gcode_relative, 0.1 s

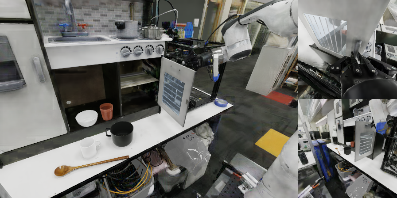R 573 -118 313, 63 70 -34, 4 41 91, 19. Camera 100 539 540, 65 -59 -49, -66 -75 4

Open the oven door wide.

G91 G1 X0.0 Y0.0 Z0.0 A0.0 B0.0 C0.0 S0.3
